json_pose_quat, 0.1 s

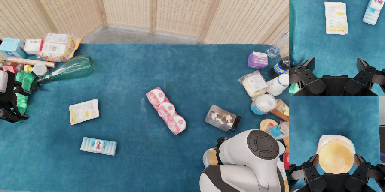R 323 -272 65, -2 -1 -100, -100 6 2, 72. L 427 448 174, 7 -24 -97, -96 -29 0, 85. Camera 229 -21 845, 39 6 -92, 11 -99 -2
{"right": {"position": [0.323, -0.272, 0.065], "rotation": [0.009, 0.686, -0.727, -0.003], "gripper": 0.072}, "left": {"position": [0.427, 0.448, 0.174], "rotation": [0.076, 0.797, -0.591, 0.101], "gripper": 0.085}}

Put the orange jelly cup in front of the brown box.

{"right": {"position": [0.325, -0.287, 0.051], "rotation": [0.000, 0.692, -0.722, -0.001], "gripper": 0.033}}
